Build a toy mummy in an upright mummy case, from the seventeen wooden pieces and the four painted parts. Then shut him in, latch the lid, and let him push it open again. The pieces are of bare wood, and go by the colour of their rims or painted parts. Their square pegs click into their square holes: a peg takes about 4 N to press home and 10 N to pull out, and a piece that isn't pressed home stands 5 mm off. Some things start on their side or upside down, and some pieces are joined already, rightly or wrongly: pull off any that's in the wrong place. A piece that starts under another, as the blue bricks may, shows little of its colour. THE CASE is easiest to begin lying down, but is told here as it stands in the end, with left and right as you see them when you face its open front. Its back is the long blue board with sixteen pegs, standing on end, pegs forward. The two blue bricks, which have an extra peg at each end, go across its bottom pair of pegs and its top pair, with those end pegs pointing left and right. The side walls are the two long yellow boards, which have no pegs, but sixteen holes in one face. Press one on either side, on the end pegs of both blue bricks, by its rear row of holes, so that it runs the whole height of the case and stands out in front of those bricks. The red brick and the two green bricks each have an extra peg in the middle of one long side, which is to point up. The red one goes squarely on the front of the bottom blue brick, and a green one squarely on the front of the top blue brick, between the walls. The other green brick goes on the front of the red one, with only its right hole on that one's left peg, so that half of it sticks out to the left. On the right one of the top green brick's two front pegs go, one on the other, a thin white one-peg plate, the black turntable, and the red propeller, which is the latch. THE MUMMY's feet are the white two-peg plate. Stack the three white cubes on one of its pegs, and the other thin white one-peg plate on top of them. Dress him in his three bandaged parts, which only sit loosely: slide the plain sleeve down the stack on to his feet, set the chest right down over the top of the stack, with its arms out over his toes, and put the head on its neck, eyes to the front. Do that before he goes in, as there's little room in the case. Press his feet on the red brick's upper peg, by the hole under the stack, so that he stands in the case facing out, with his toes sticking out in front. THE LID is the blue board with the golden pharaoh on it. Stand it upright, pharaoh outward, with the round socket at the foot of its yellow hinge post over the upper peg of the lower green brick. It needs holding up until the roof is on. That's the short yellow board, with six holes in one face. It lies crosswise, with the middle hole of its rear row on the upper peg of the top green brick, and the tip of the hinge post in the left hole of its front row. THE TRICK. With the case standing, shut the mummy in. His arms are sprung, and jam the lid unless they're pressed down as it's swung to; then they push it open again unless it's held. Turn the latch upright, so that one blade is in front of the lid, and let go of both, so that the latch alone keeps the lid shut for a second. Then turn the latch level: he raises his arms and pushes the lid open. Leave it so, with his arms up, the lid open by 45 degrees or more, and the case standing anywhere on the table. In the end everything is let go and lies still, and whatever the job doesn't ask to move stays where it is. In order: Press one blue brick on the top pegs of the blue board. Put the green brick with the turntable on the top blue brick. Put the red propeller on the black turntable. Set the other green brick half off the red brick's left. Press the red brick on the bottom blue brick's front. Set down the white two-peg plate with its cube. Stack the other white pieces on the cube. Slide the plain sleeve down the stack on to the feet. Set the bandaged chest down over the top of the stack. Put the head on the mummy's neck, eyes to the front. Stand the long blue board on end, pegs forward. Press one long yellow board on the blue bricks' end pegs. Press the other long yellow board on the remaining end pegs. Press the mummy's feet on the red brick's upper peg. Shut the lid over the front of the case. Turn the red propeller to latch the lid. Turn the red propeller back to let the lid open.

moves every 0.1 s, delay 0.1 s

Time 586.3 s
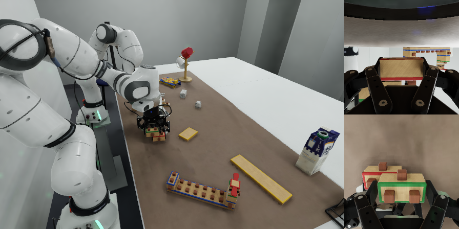C532 R474650439500600500401500487075e400530363 L483658437512532406599500513064e415549543

hold
R500499500500500500460
R500499500500500500460
R500499500500500500460
R499499500500499501460 L498499499
R499499500500499501460 L498499499
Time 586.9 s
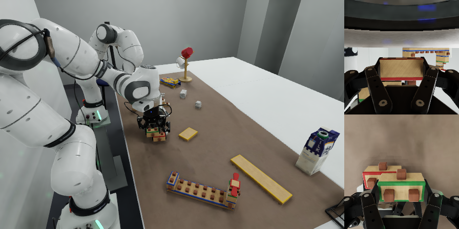C532 R474650439500600501401501487064e400530363 L483659437512532406599500513064e415549543

R499499500500499501460 L498499499
L498499499
L498499499
L498499499
L498499499
L499498499
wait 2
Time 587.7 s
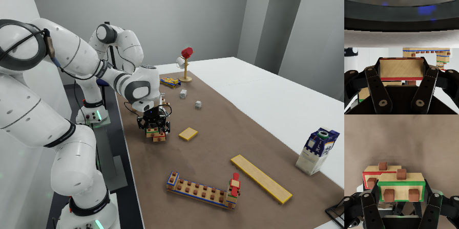C532 R474650439500600500401500487064e400529363 L483659437512532406599500513064e415549543

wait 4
R500493501 L498499502
R500487500 L497500503502500500490
R500481500 L496500504
R500478501 L495501506503500501490
R499478501 L494504506503500501490
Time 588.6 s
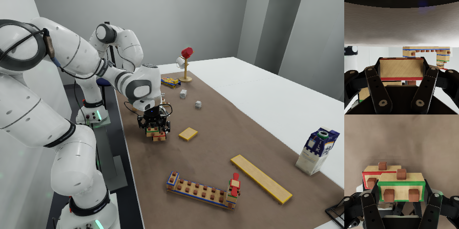C532 R475649438498600500401498487064e400529362 L483657436512532406599500513064e414548542

R499477502 L493507508504500501490
R498478502 L492510509504500501490
R498477503 L491513510505500501490
R498478504 L491515511505500501490
R498477504 L491517512506500501490
